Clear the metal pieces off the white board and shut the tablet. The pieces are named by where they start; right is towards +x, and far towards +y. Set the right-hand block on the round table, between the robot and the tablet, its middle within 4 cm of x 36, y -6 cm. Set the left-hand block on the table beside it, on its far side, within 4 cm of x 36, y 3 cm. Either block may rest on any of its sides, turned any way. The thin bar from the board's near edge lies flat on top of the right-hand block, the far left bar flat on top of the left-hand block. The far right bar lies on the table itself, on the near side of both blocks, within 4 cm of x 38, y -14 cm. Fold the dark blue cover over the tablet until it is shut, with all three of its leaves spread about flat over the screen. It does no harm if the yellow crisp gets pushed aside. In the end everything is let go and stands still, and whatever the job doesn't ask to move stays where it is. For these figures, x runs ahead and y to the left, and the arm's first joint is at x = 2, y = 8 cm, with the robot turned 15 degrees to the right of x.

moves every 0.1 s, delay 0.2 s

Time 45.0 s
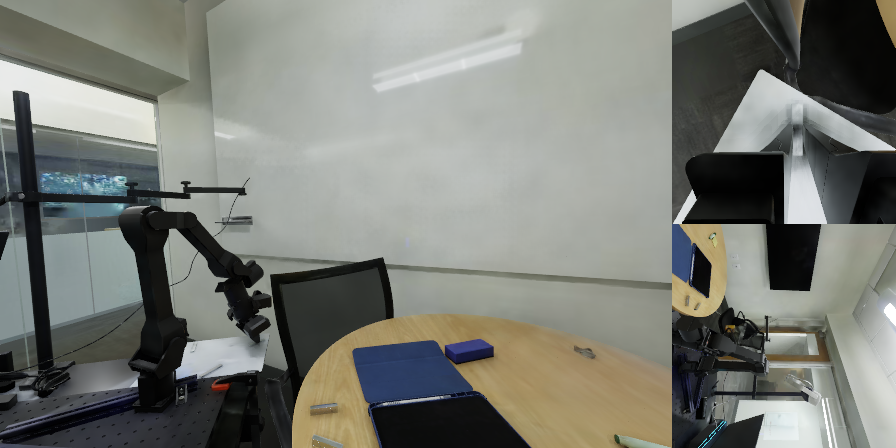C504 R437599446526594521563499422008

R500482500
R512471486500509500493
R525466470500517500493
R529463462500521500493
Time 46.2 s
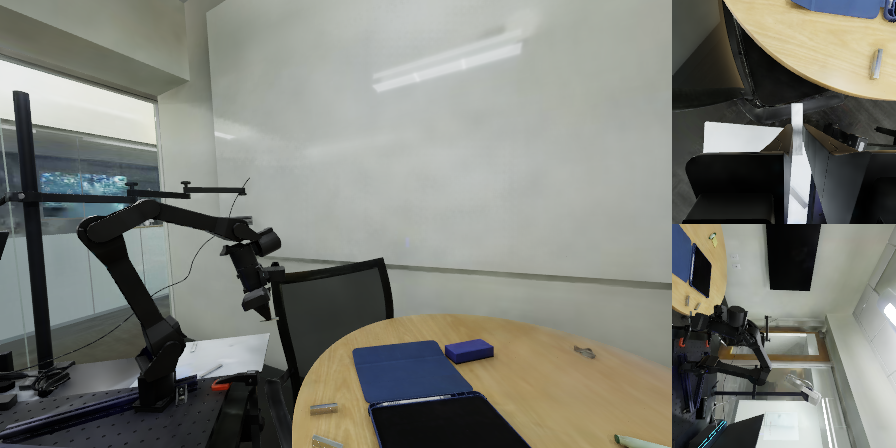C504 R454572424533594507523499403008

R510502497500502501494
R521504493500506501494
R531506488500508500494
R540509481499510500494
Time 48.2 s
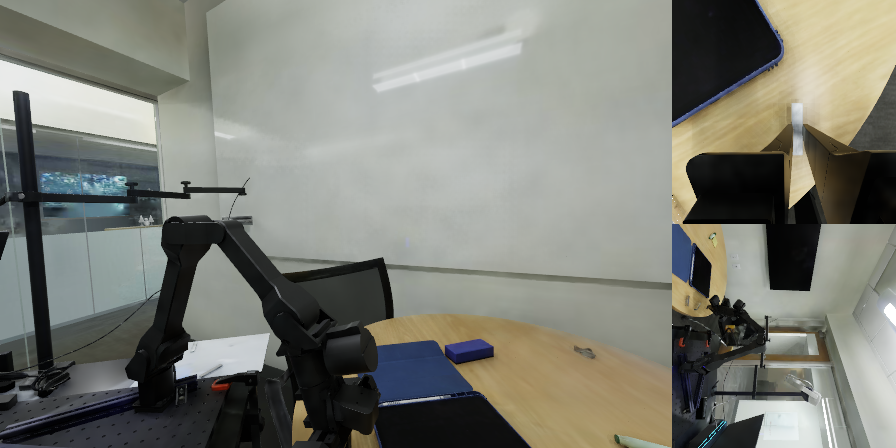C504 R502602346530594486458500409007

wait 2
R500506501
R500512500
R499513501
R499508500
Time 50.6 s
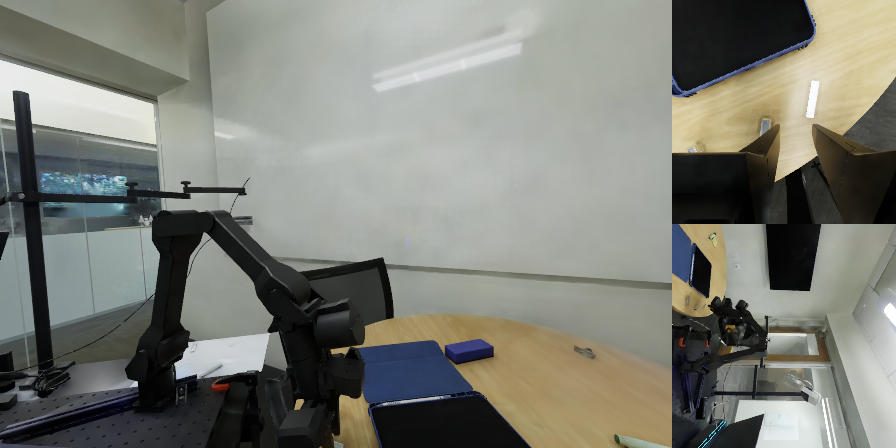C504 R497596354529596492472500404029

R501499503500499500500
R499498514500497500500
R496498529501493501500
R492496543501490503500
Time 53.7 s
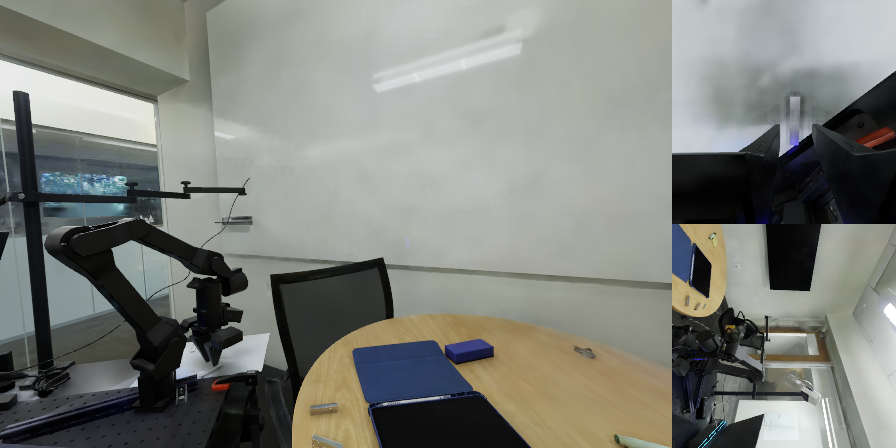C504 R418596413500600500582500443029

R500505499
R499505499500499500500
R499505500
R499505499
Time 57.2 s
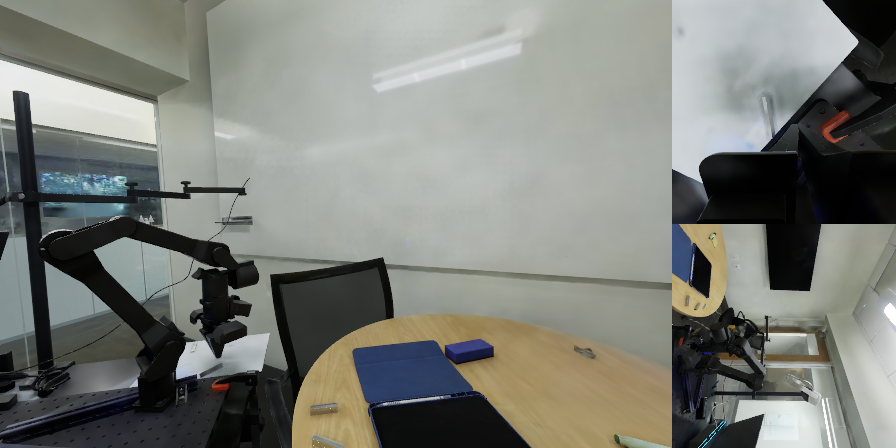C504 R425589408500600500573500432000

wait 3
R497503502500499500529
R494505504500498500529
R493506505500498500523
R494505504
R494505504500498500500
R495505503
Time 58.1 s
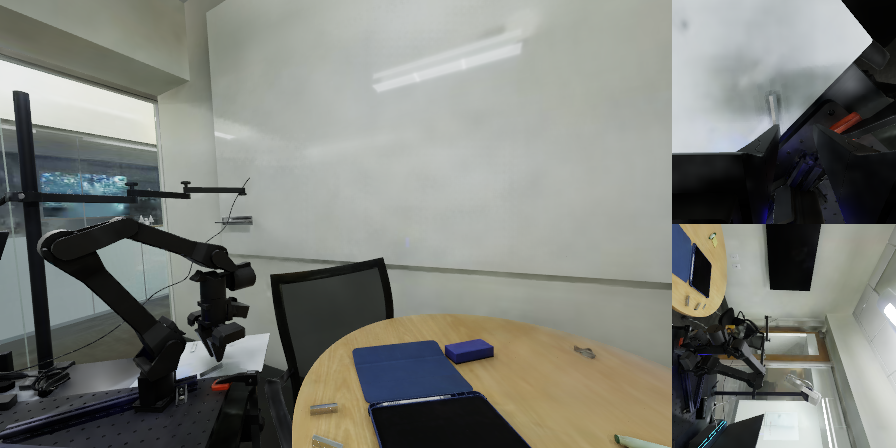C504 R422591410500600500575500434031

R495504503
R496503502500499500500
R496503502
R497503502499498500500
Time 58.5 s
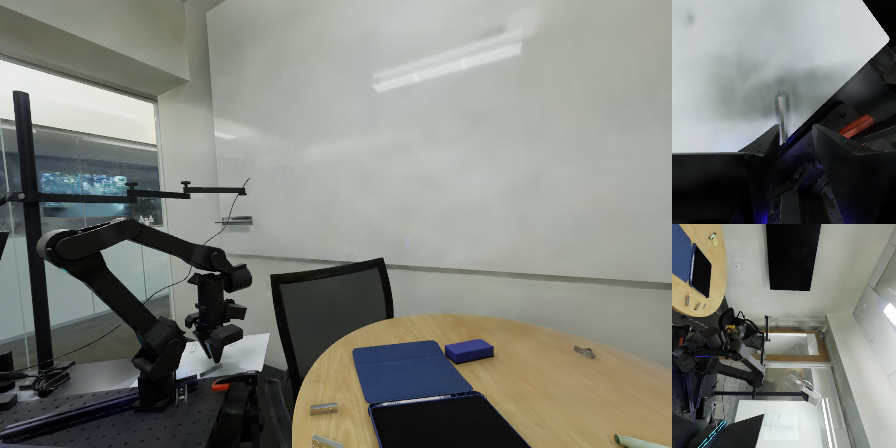C504 R420592411500600500576500435030

R497503503
R497503502
R497503502
R497503502500499500500
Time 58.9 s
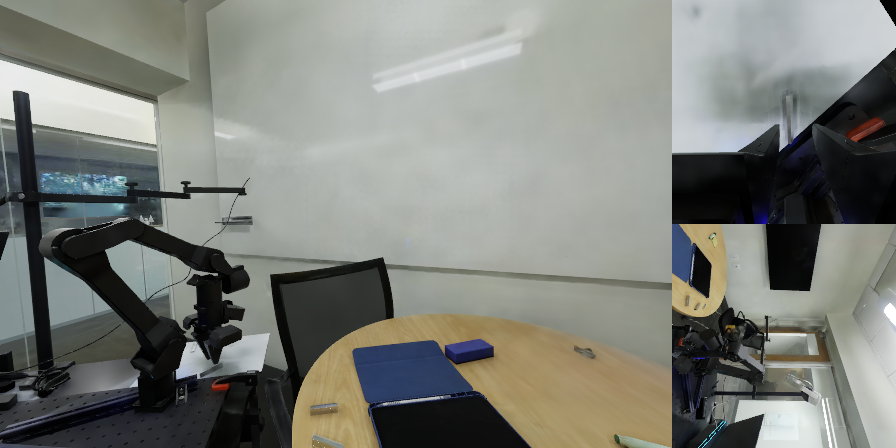C504 R419593412500600500577500437030

R497503502
R497503502
R497503502500499500500
R496503501
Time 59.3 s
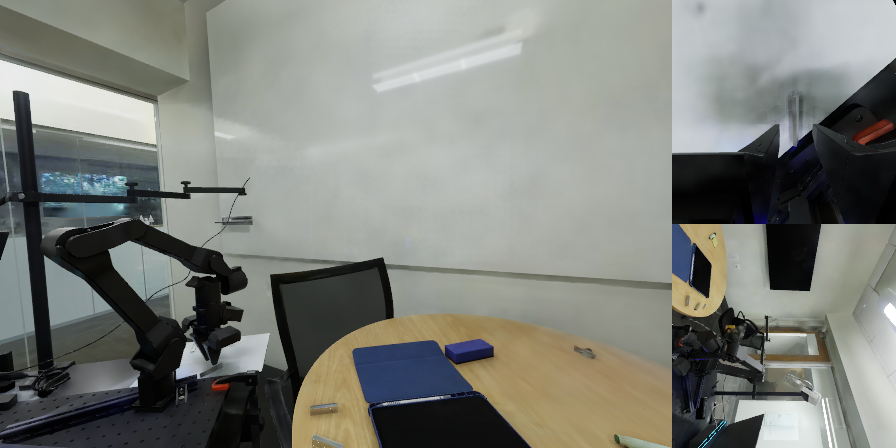C504 R418594413500600500578500437030

R497503501
R499502500
R499500500
hold
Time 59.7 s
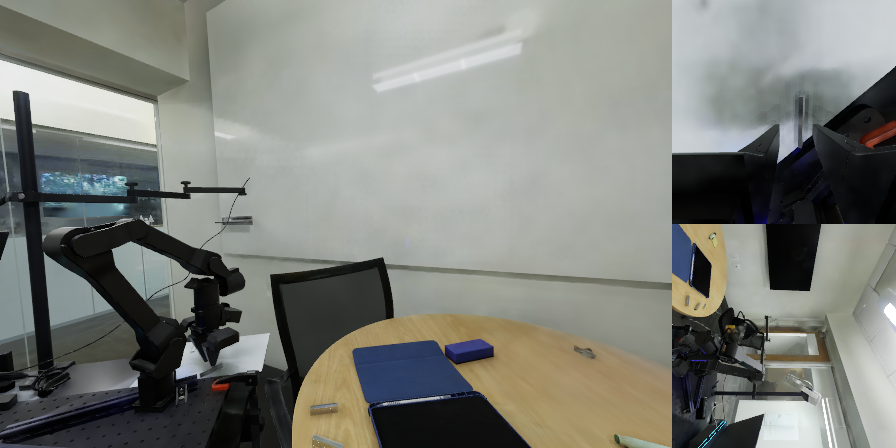C504 R417596413500600500579500438030

hold
hold
hold
R500504501
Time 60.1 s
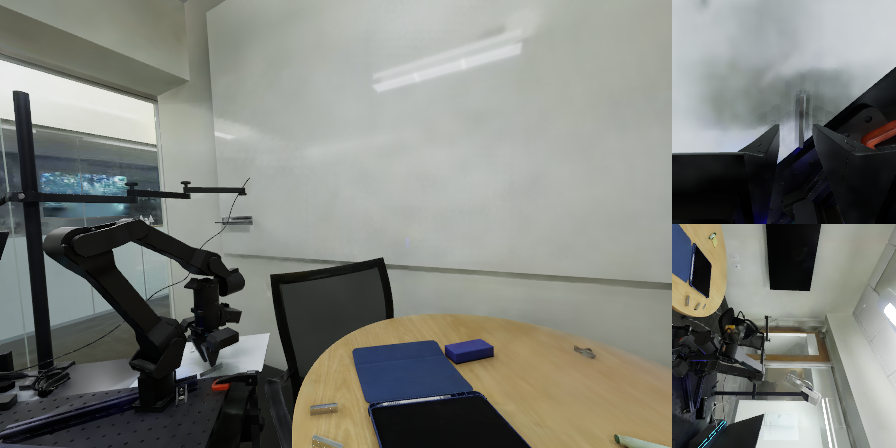C504 R416596413500600500578500438030

R499507501
R499508500
R498506500
R497504502
R496502502
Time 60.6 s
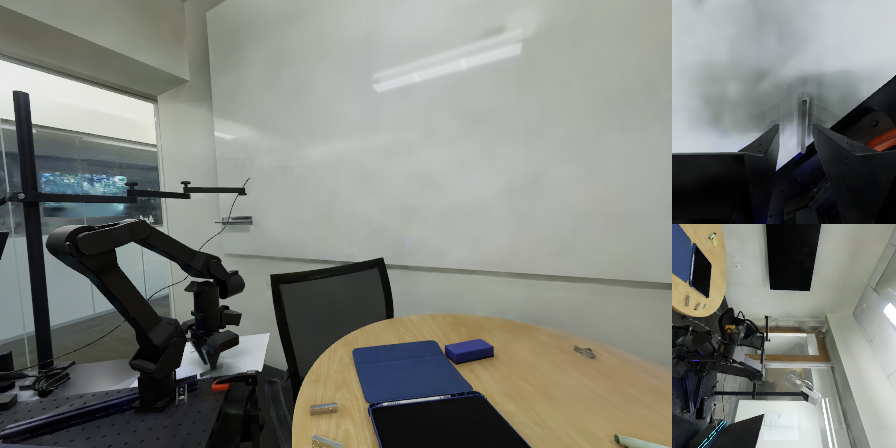C504 R416598413500600500579500438030

R497501502
R497500502
R497500502
R497499502
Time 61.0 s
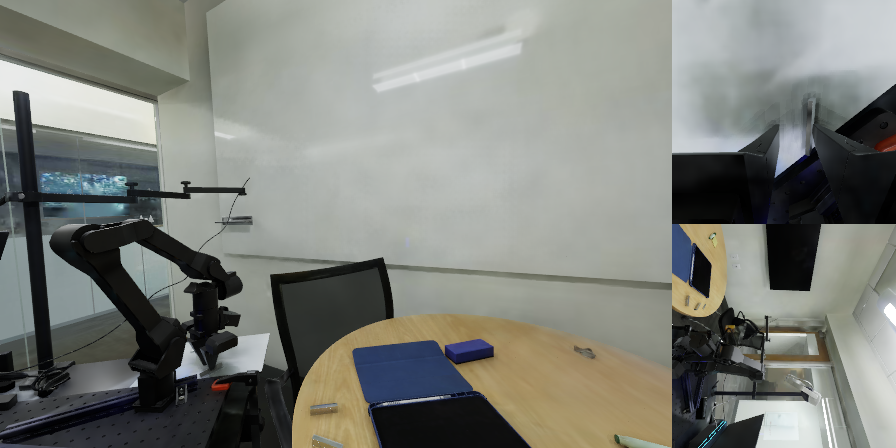C504 R415598414500600500579500438030

R497499501
R499499501
R499499501
R501500499
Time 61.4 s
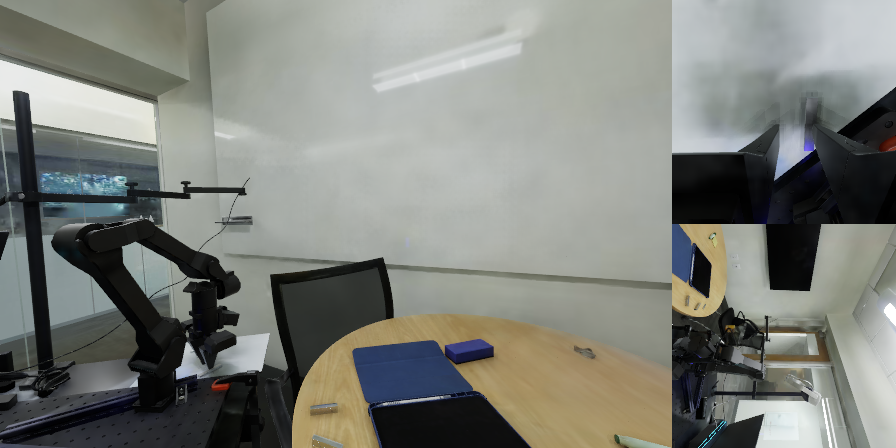C504 R414598415500600500578500438030

R503500498
R504500496
R503499496
R503500496
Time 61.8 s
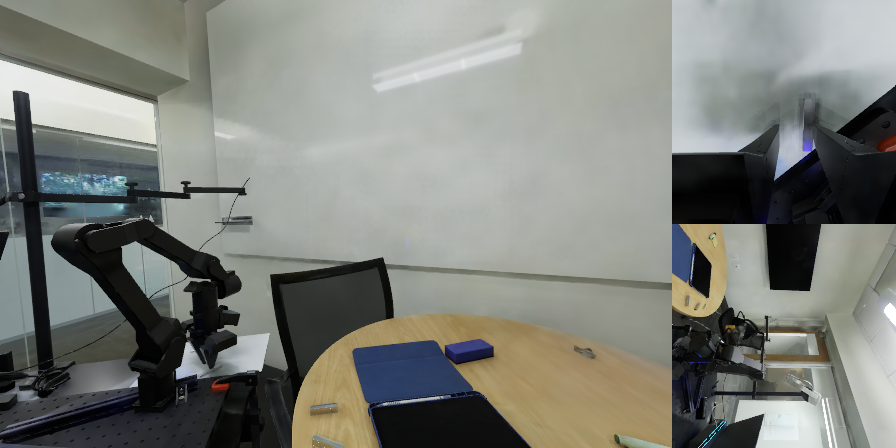C504 R415598415500600500578500438030

R503500497
R503500497
R502500498
hold
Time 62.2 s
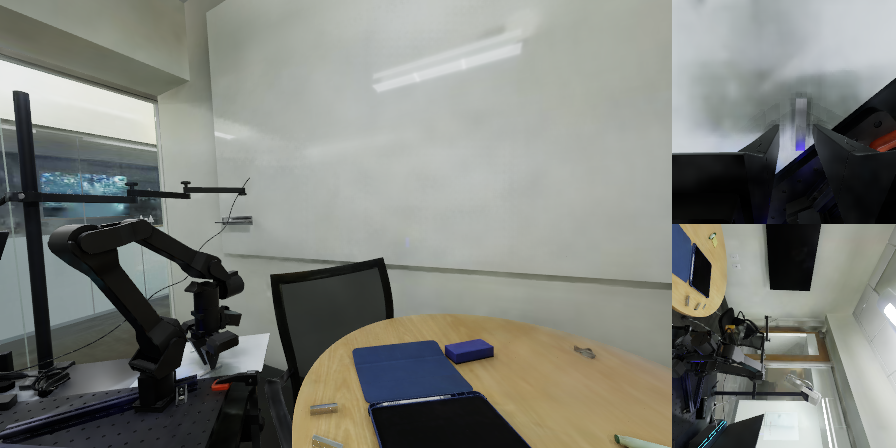C504 R416598414500600500578500438030

hold
hold
R500502499500499500500
R501503498500498500500
R501504499
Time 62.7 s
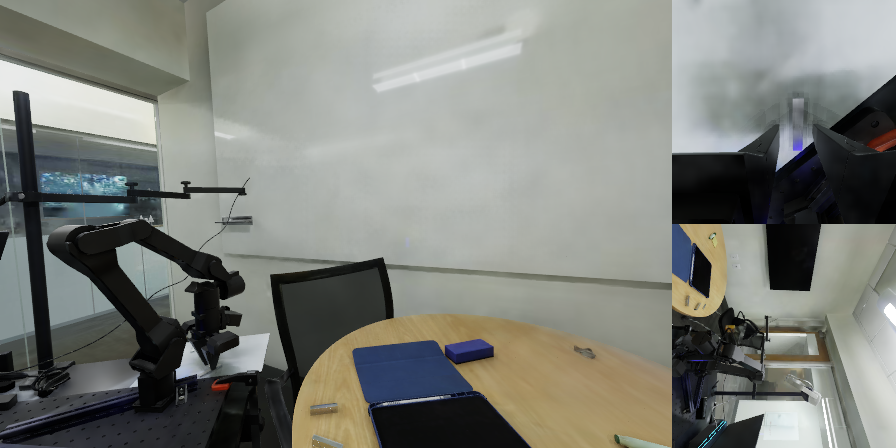C504 R416598413500600500578500438030

R501503499500498500500
R500502500
R500502500
R500503500
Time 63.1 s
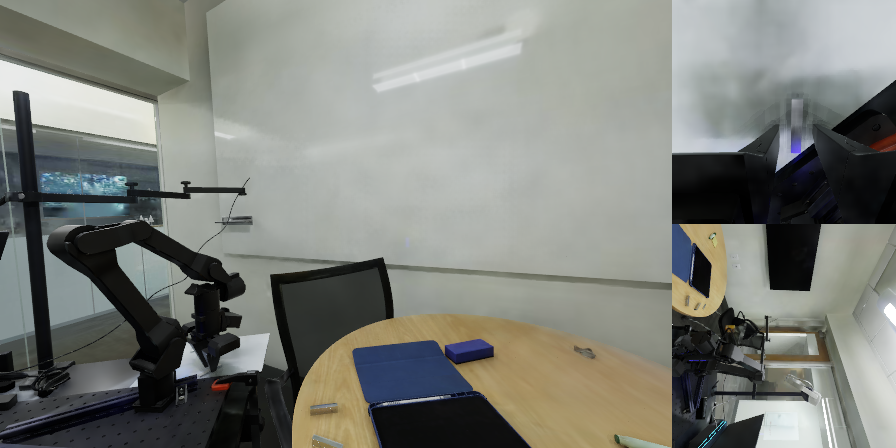C504 R417599413500600500580500440030

R500502500
R500502499
R500502500
R500503500
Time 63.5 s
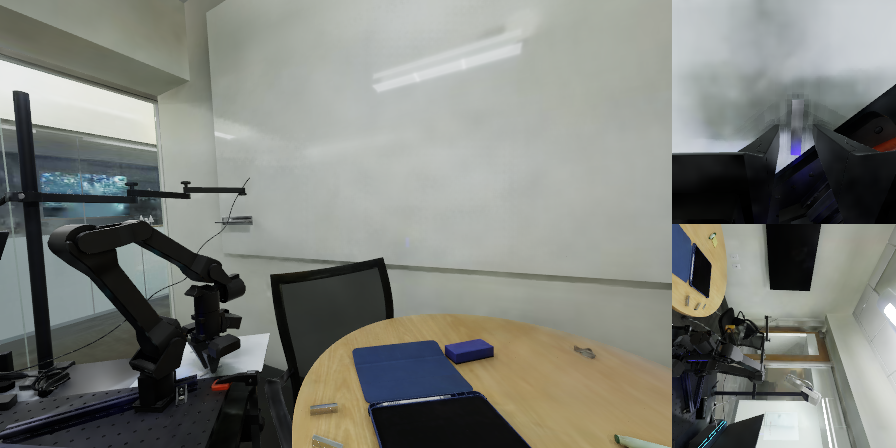C504 R417600413500600500580500440030

R500503500
R500500500
hold
hold
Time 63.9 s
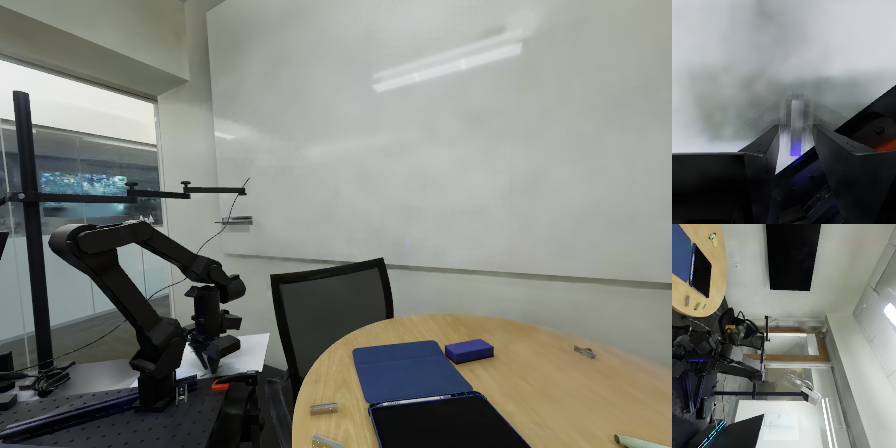C504 R417600413500600500580500440030

R500499500
R500498499
hold
R500499500501500500471
R500499501501500500471
R500500500500500500486
R500500500500500500493
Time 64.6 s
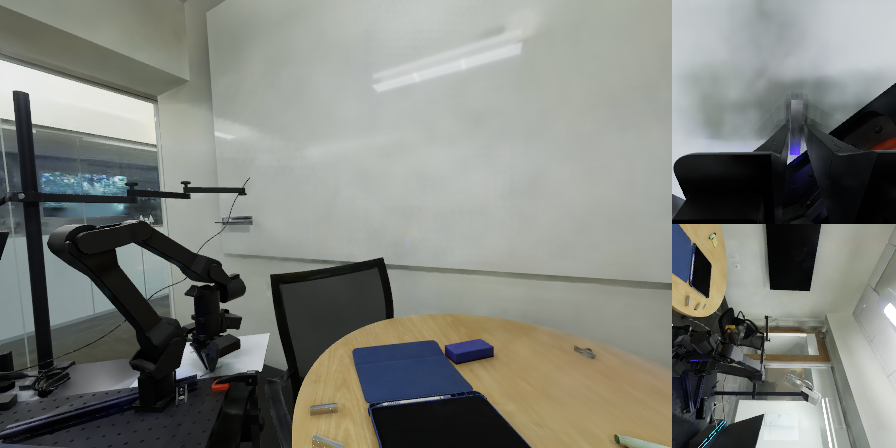C504 R417600413500600500580500440011

R500500500500500500493
R500500500500500500493
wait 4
R500500500500500500514
R500499500500500500506
R500500500500500500505
R500500501500500500494
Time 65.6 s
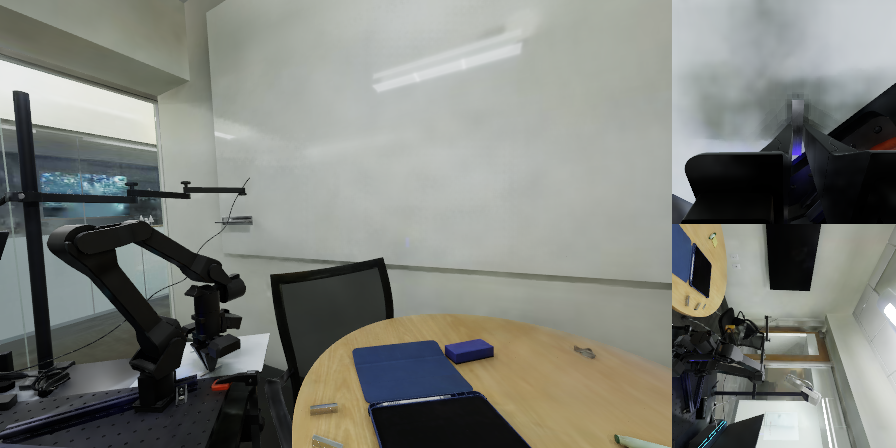C504 R417600413500600500580500440014

hold
hold
hold
hold
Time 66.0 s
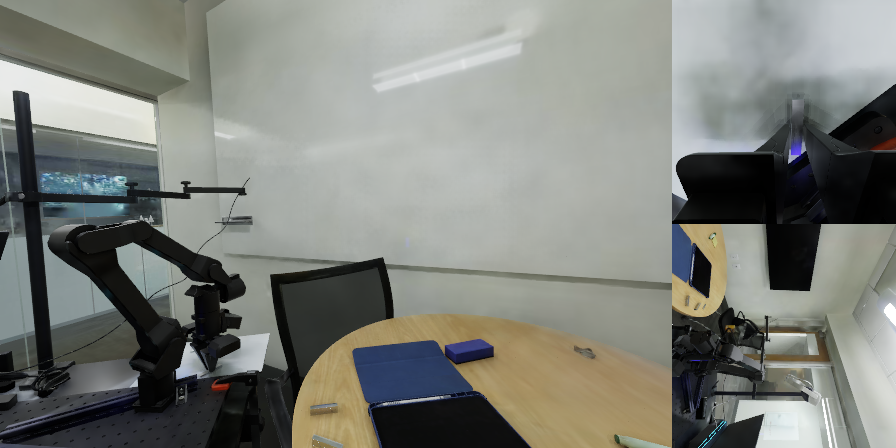C504 R417600413500600500580500440013

R500500500
R500501500
R500501500500500500487
R500501499500500499487
R500501499500500500493
R500501499500500500493
R500500500500500500493
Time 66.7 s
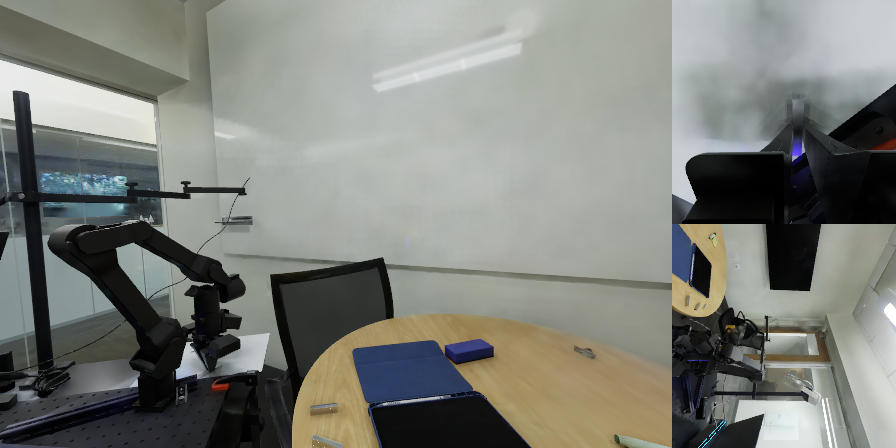C504 R417600413500600500580500440008

hold
hold
hold
hold
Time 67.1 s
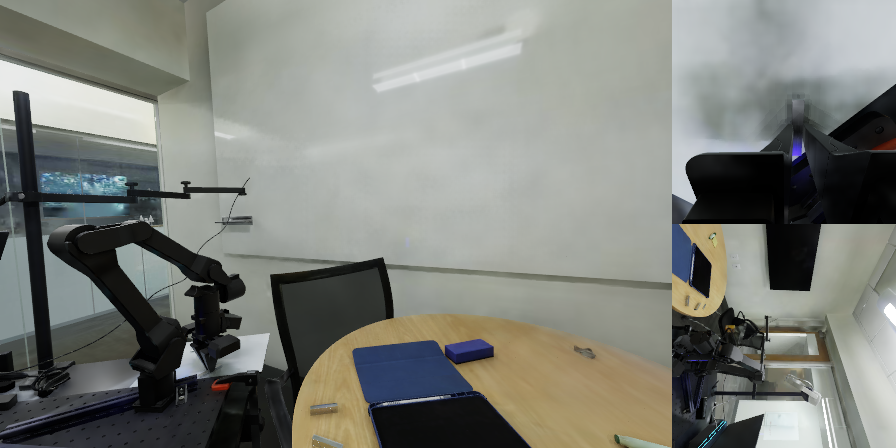C504 R417600413500600501580500440008

R500491500
R500482499
R514473492501509500493
R528469482500517500493
R521480487501512500493
R506493496501503500493
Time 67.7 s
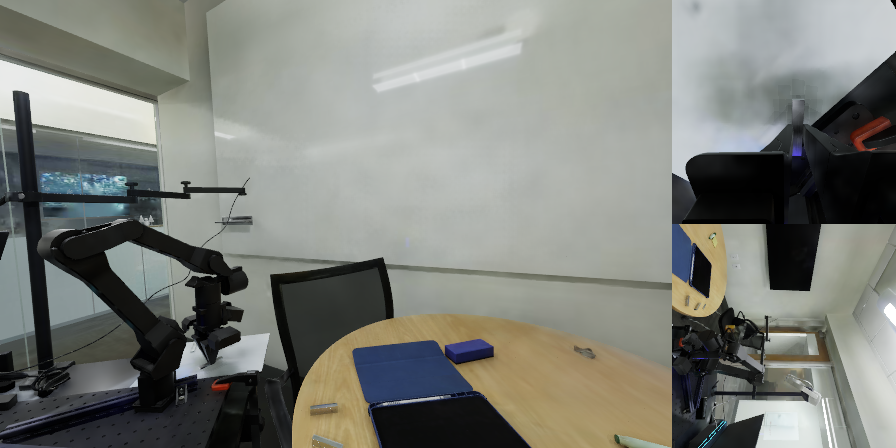C504 R420592411500600500575500434008

hold
hold
R503498501500502500493
R511495503500506500493
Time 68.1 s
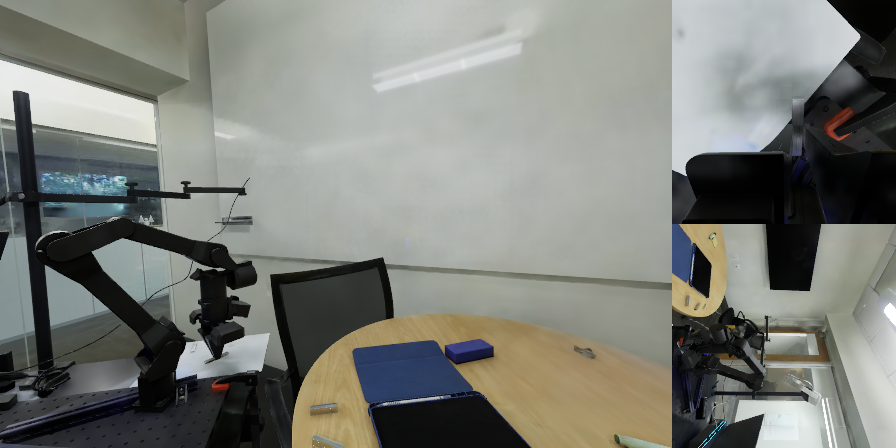C504 R424589408500600501571500430008

R523492506500512500493
R536490506500518499493
R548490504500523499493
R558492498500527500493
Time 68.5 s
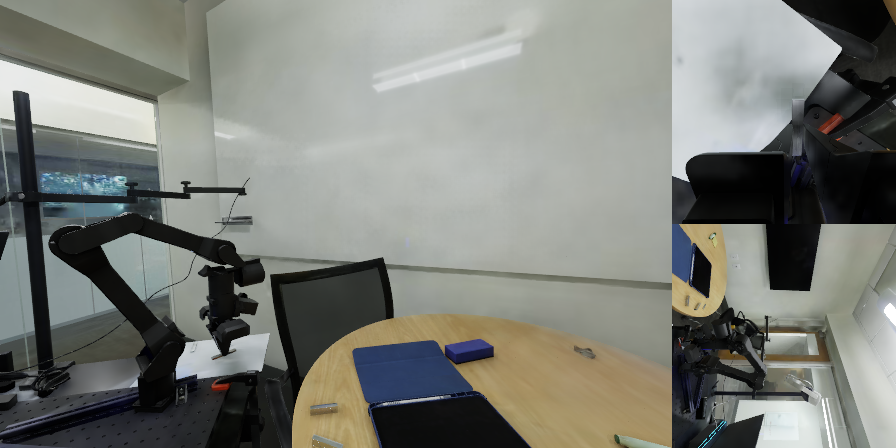C504 R430587410500600500562500422008

R567495490500529500493
R573500479500531500493
R575506466500531500493
R572512454500531500493
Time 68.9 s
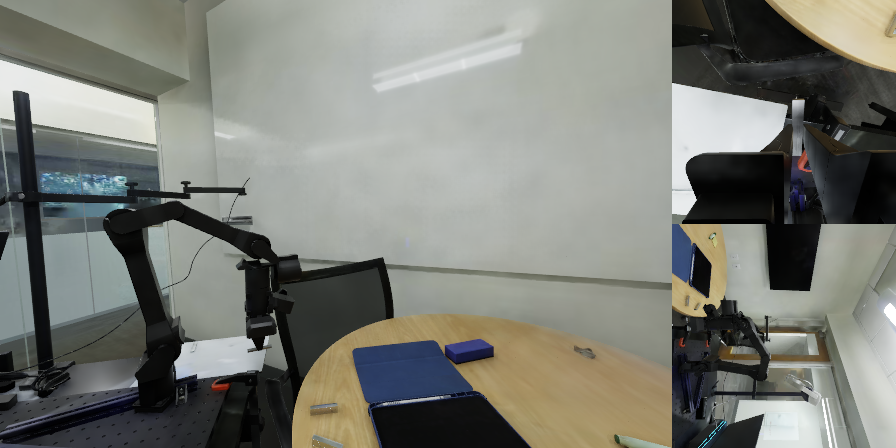C504 R454585408500600500529500404008

R565516444500530500493
R555520439500528500493
R544521440500525500493
R532520445500521500493
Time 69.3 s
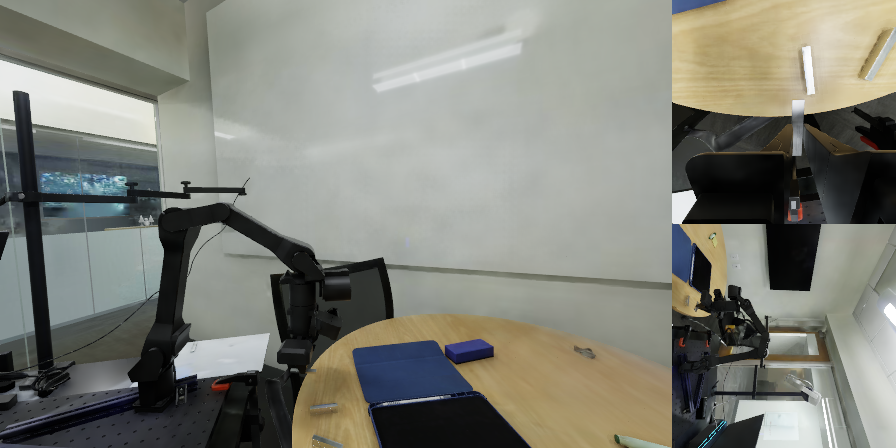C504 R483591390499600500487500401008

R521516457500516499493
R511510474500509500493
R505504490500503500493
R502500498
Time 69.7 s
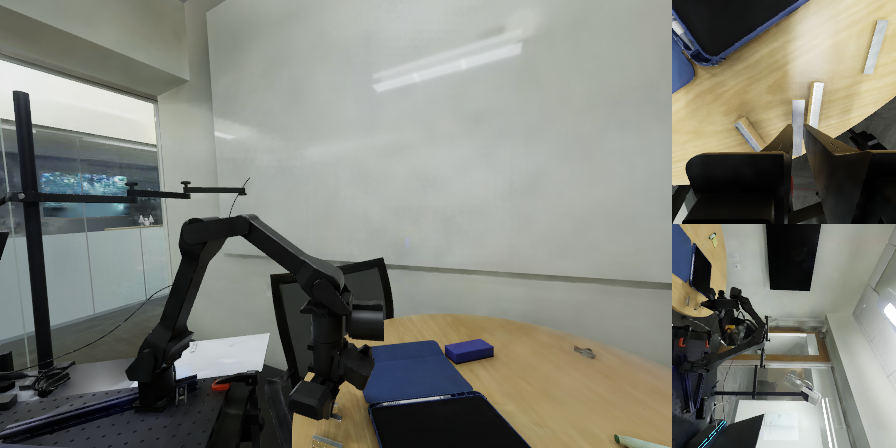C504 R495599370499600500461500408008

hold
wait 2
R499504496
R497508491
R496510489
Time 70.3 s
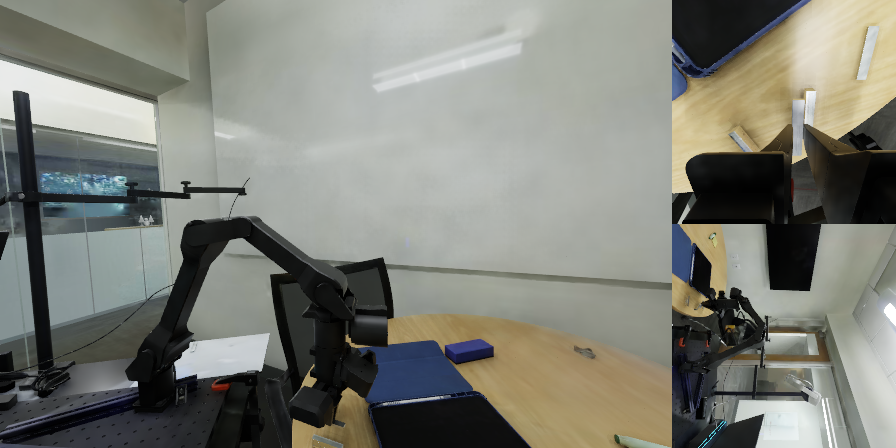C504 R495599368499600500459500409008

R497508491
R498507495
R500505498
R500505500
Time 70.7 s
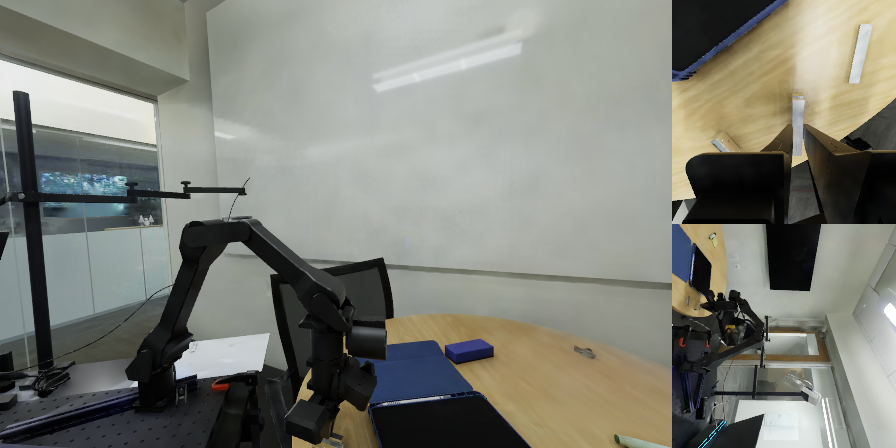C504 R494602365499600500459500409008

R500504500
R500502500500500500517
R500501500500500500517
R500500500500500500516
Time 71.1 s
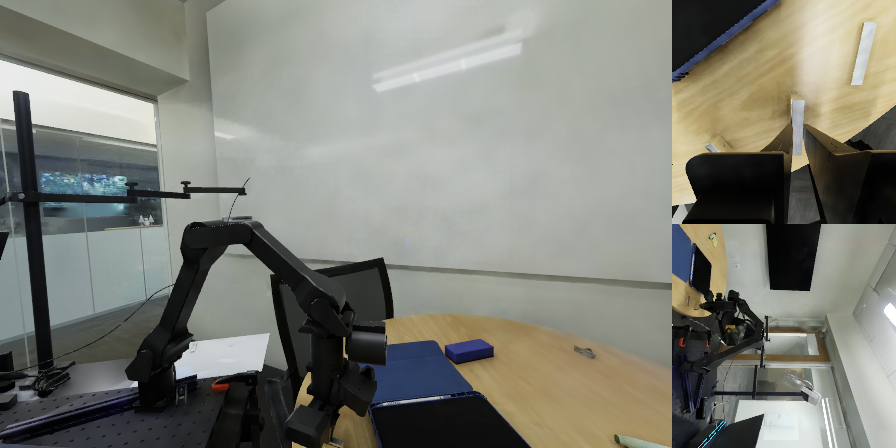C504 R494604365499600500459500409008

hold
hold
hold
hold
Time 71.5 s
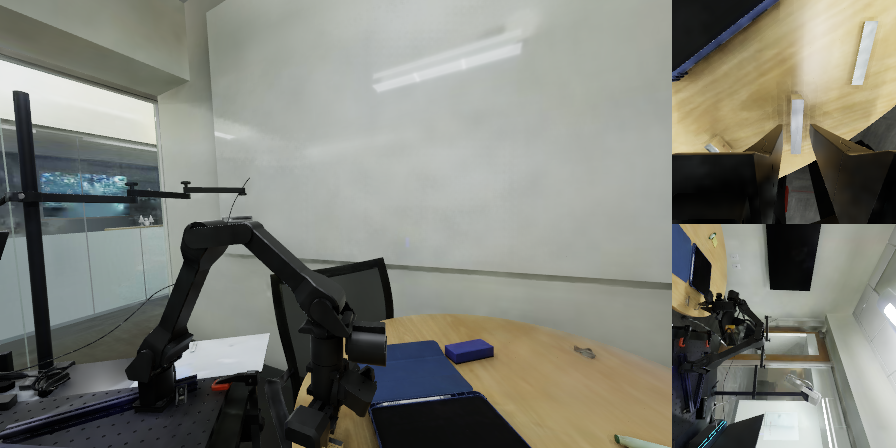C504 R494604365499600500459500409024

R500493500
R500486500
R487473513500492499505
R473465526500483500505
R464463532500479500500
R464462531500479500500
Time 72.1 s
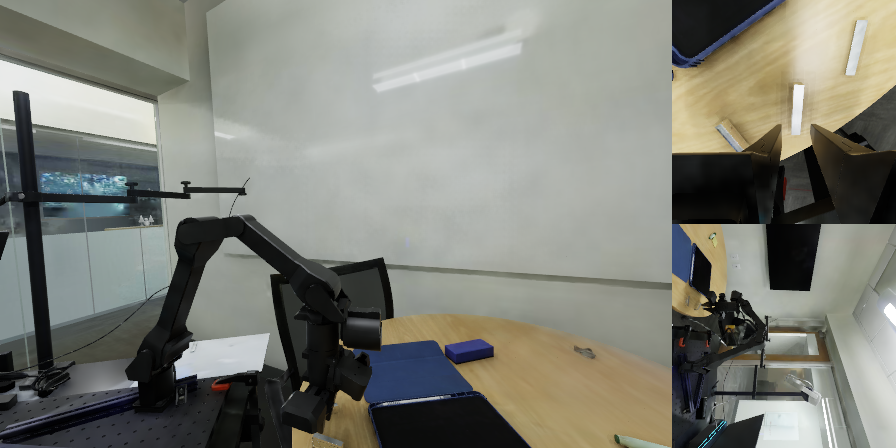C504 R491597368499600500466500406028

R462462530500479500500
R462463529500479500500
R461463528500479500500
R461462527500479500500
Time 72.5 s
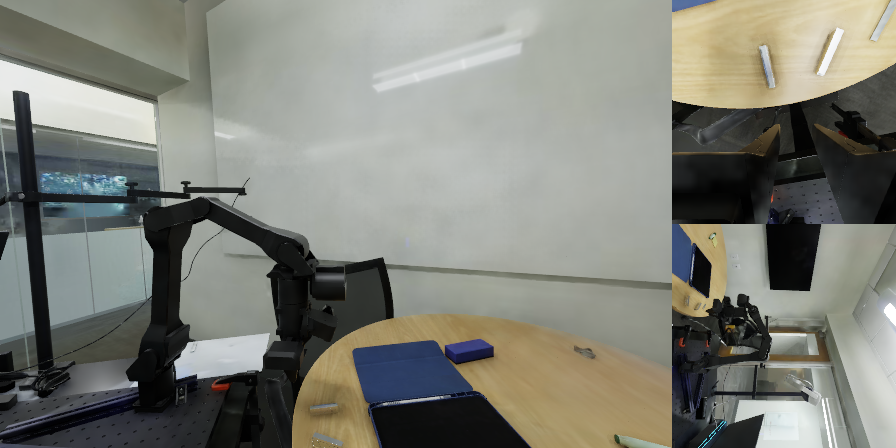C504 R476581380499600501495501400029

R476478516500487500500
R492493505500496500500
hold
hold
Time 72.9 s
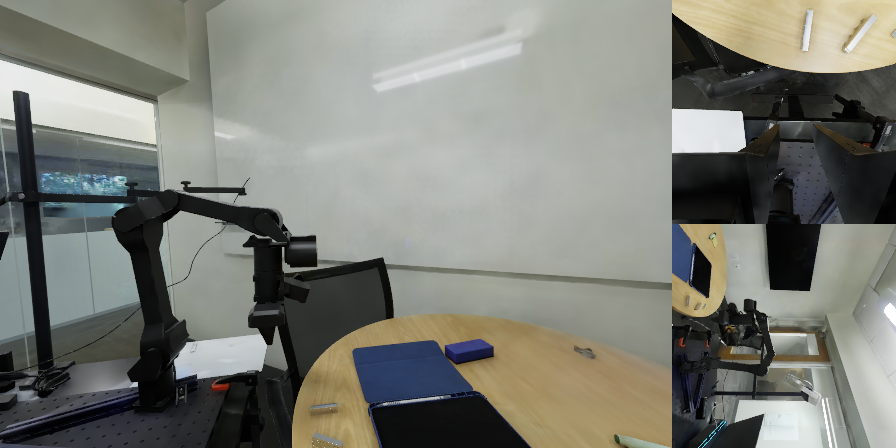C504 R463570389499600501518501402029

hold
R500500502500499500500
R500501506500497500500
R500503513500493500500
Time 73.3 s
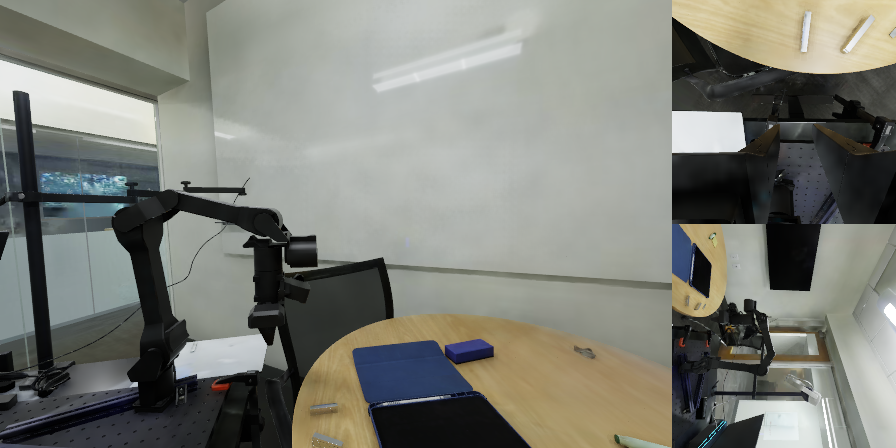C504 R463570389500600501517501402029

R499506520500490500500
R498508527500487500500
R496509533500485500500
R493510537500482500500
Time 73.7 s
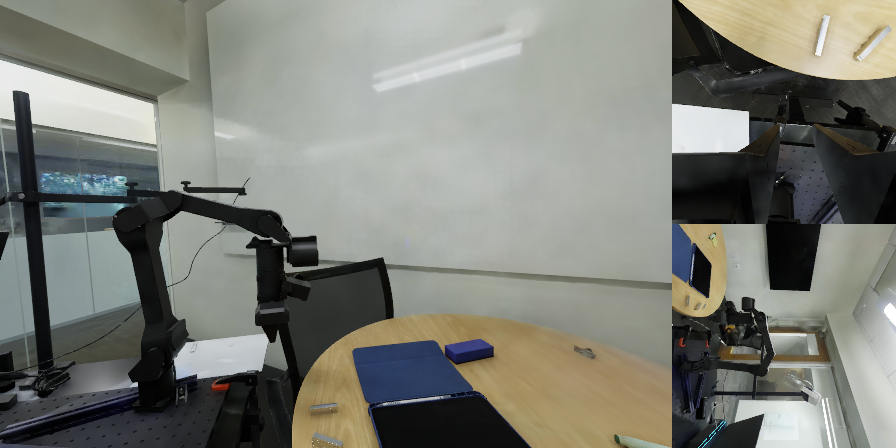C504 R463571395500600501528501404029

R488511541500480500500
R484513544500478500500
R479513545500477500500
R473513545500475500500
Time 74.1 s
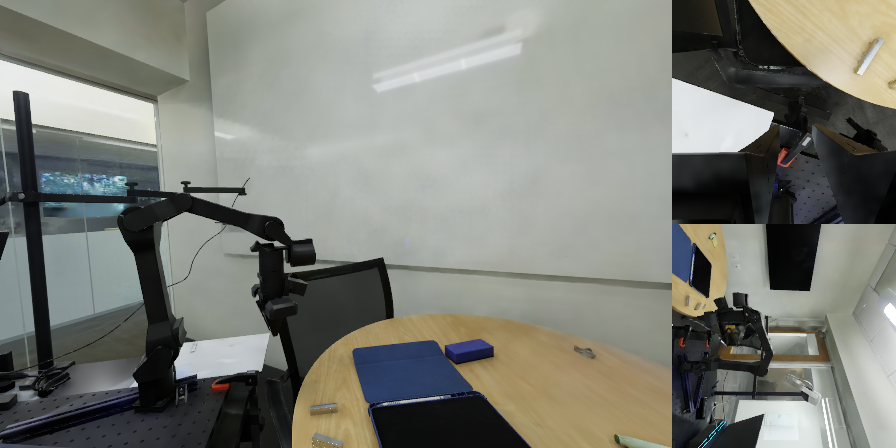C504 R459575410500600501552501414029

R468514545500474500500
R462515543499473500500
R458515540499473500500
R453515535500473500500
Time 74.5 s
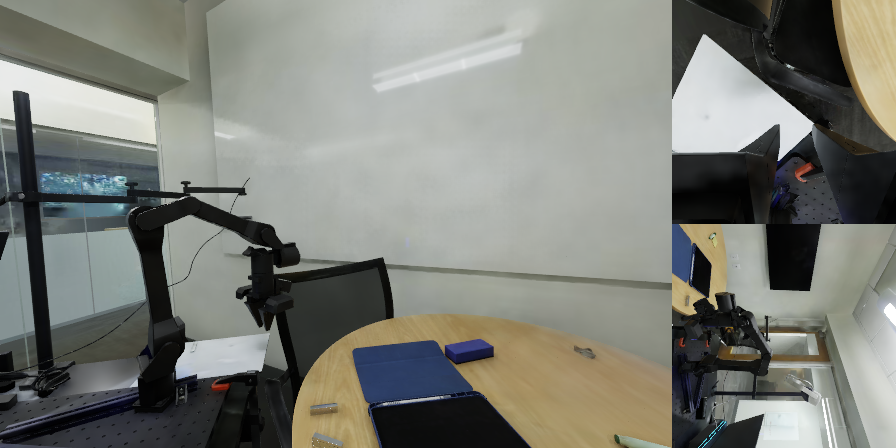C504 R446581428500600501578501438029

R450515530500473500500
R449514524500474500500
R448514518500475500500
R449513513500476500500
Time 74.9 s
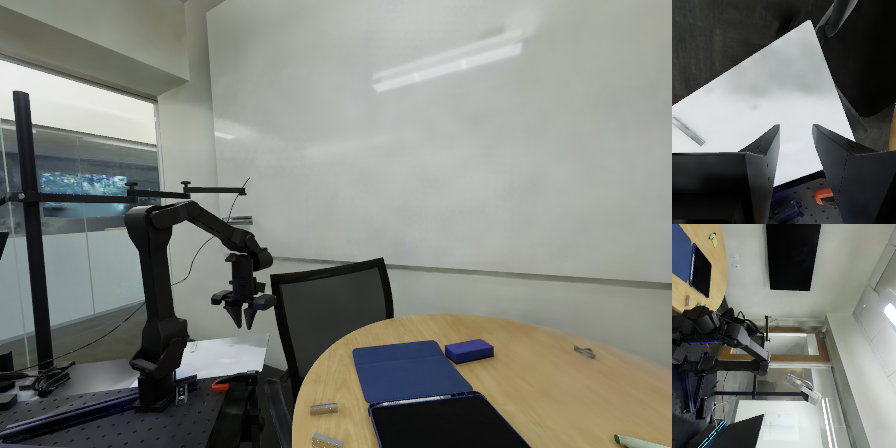C504 R427587440500600500596500472029

R452513508499477500500
R455511504499479500500
R459510501500481500500
R464509498500483500500
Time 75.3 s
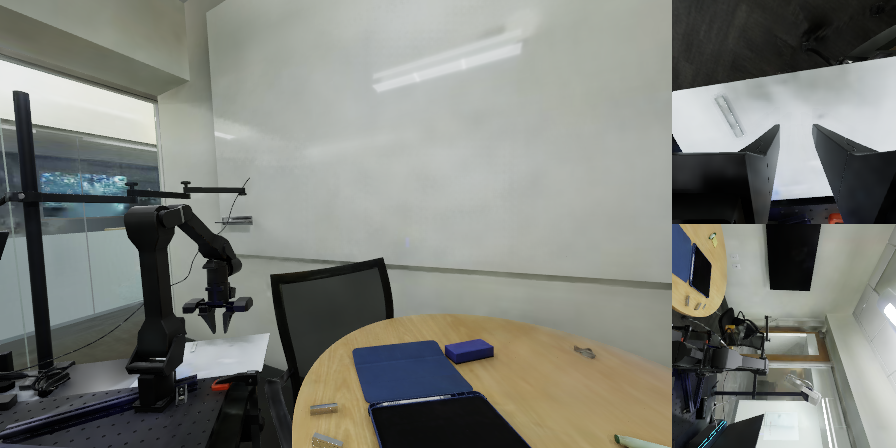C504 R407592444500600500600500504029

R470508496500486500500
R476506496500488500500
R483504496500492500500
R490502498500495500500
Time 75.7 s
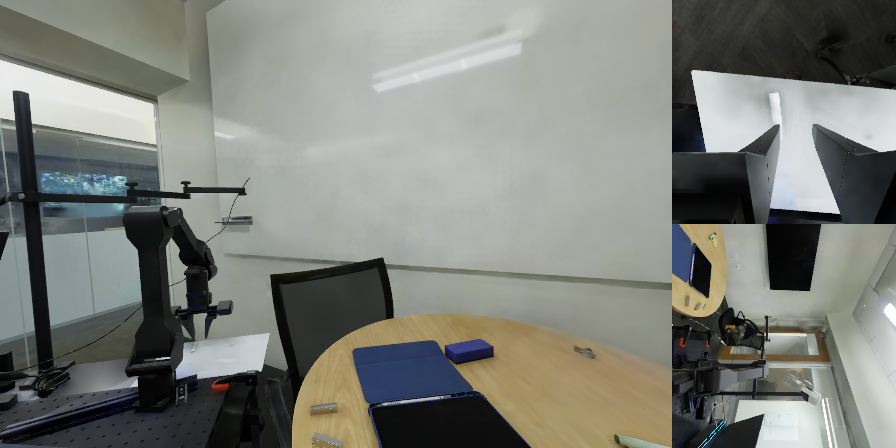C504 R393595443500600500596500527029

R496501499
hold
hold
hold
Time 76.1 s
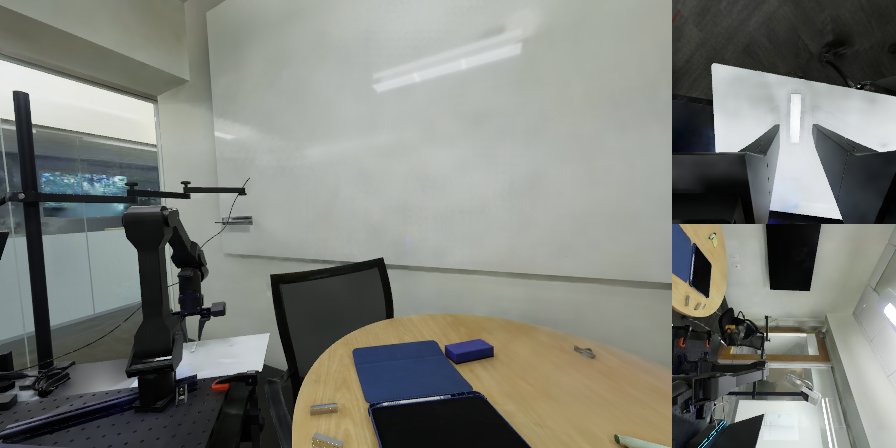C504 R389596442500600500595500533029

hold
R500502500
R500504500
R500505501
R500505501
R500505501
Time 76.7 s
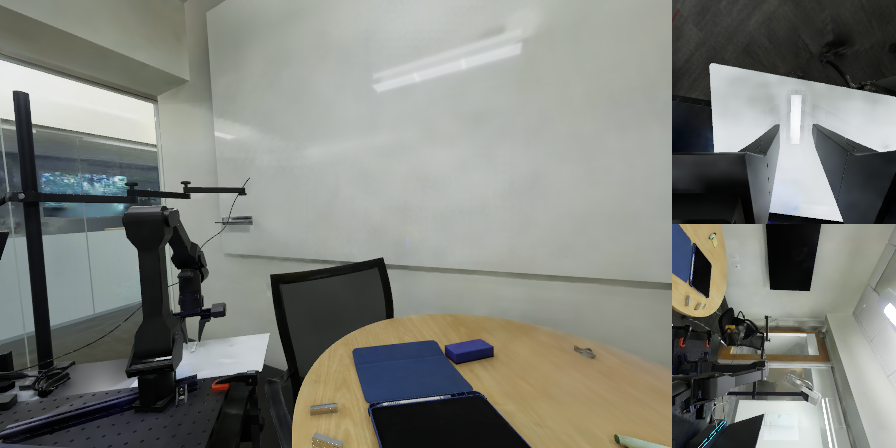C504 R389597442500600499595500533029

R500505500
R500504500
R500502501
R500502501
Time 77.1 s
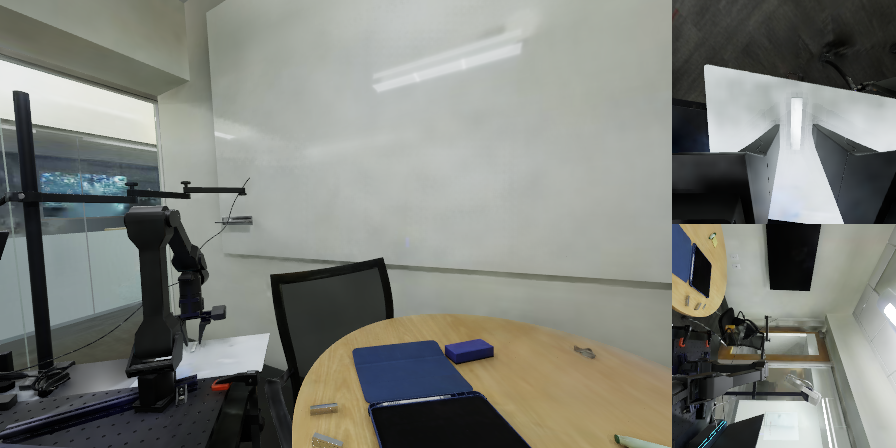C504 R389599442500600499595500533029

R500502500
R500502500
R500502500
R500502500
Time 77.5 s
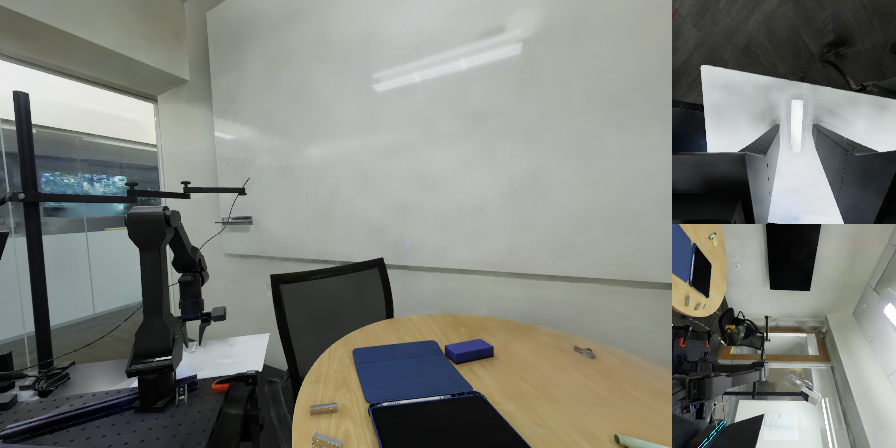C504 R389599442500600499595500533029

R500502500
R500502500
R500502500
R500502500
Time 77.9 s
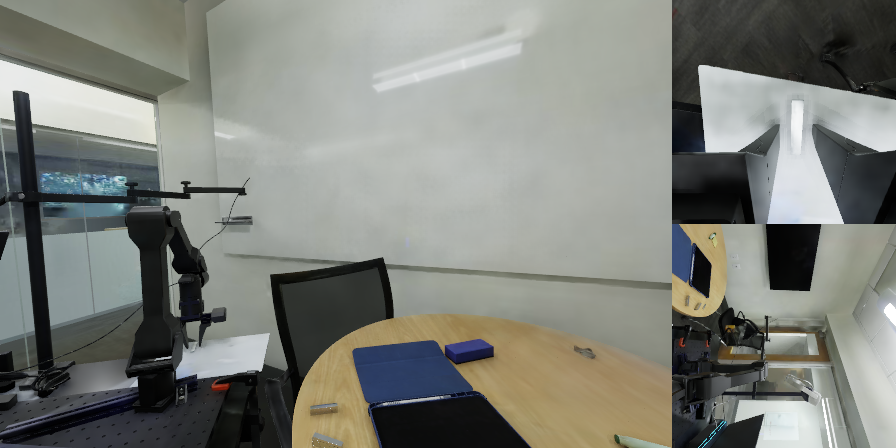C504 R389600442500600499595500533029

R500500500
R500500500
R500500499
R500499499
R500498499
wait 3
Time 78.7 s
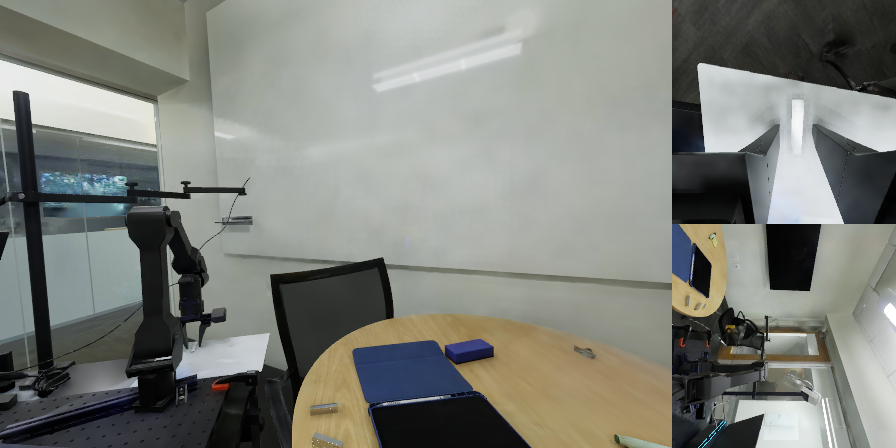C504 R389600441500600499594500533029

R500499501501500500471
R500499501500500500471
R500500500500500500487
R500500500500500500493
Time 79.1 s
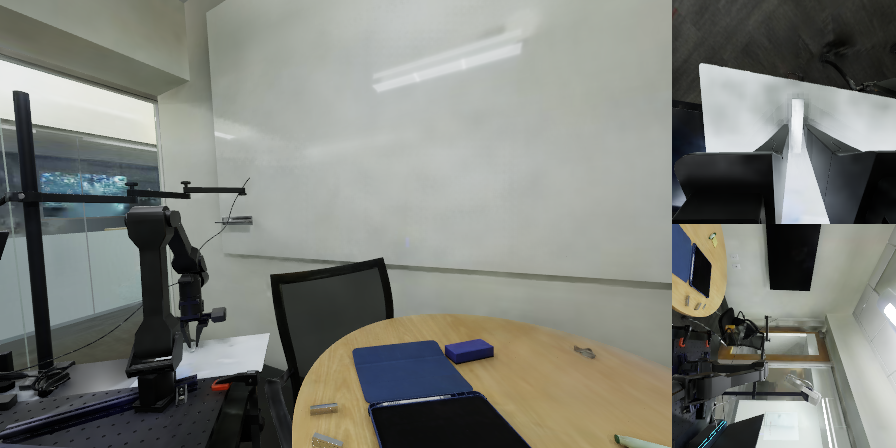C504 R389600442500600500594500533011

R500501499500500500493
R500500500500500500493
R500491500
R500482500
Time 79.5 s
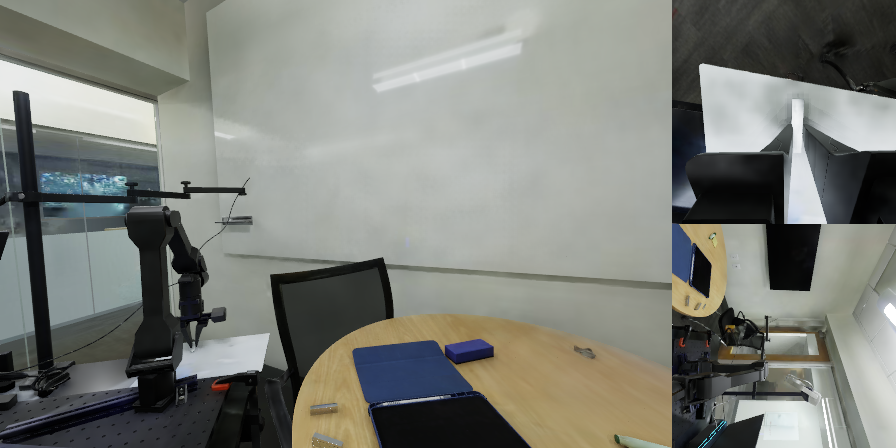C504 R389600442500600500594500533008

R518471497500508500493
R537466494500517500493
R546463489500521500493
R545463487500521500493
